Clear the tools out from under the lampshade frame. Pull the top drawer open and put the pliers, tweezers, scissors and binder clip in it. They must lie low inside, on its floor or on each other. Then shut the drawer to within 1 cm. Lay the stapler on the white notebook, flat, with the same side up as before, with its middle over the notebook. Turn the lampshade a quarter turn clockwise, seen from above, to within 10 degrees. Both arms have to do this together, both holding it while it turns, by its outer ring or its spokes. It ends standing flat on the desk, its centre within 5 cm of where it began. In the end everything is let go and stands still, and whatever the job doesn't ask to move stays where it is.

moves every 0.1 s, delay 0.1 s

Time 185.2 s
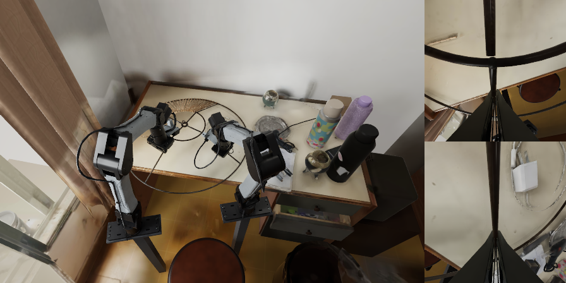C551 R512725417499593537563472572005 L446723418503599511583503445006

R480491468504533500495 L491489539508531493495
R478491472504532500495 L493489539508530492495
R484491484504525500495 L499489534508522492495
R485493489504522501495 L501491532508519491495
R485494491504519500495 L503492530508517491495
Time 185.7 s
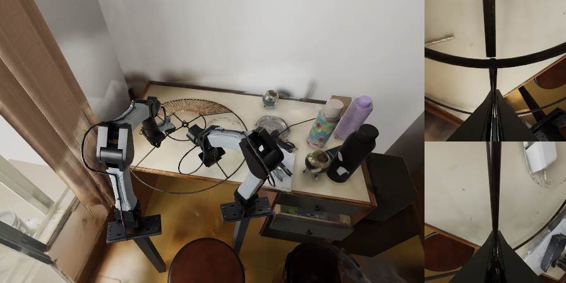C551 R502726404511593535582471549005 L439724425507600507562501421006

R484495491504519500495 L503493529508517491495
R488495493504516500495 L505493526507514490495
R491496495503514501495 L508495523507512490495
R494497497503511501495 L510497521507510490495
R495498498503510501495 L510498519507508490495
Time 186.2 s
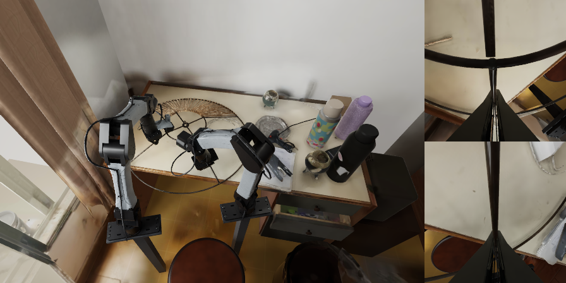C551 R496728401517592534588470536005 L436725430508599506549501413006

R495498499502509501495 L510499519507507491495
R495498499502509501495 L510500518506507491495
R495498499502509501495 L509500518506507491495
R494499498502508501495 L509501518506507491495
R495499498501508501495 L509501517506506491495
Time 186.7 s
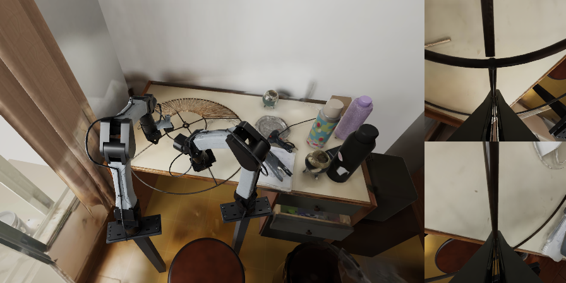C551 R494729400520592534590469531005 L436727431510599506545501411006

R496499498501507502495 L510501516506505491495
R496498498500506502495 L510501516505505491495
R497499497499506502495 L510501516505505491495
R497499497499506502495 L510501515506505491495
R497499497499506503495 L510501514506505492495
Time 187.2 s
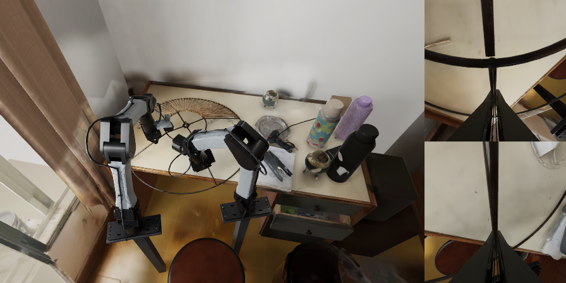C551 R494729400522591535590467529005 L436727432510599506544500410006

R497499497500505503495 L510501514505504492495
R497499497499505503495 L510501514505504492495
R498499497499506502495 L510501514506504492495
R498499497499505502495 L510501514506505492495
R498499497499505502495 L510501514505505492495
R498498499500503501540 L505500507503502496540
R499498501500500500540 L500500500500500500540
R499498501500499500525 L500499498500500500523
R499497502 L501497500
R495483498 L501484502502502498500
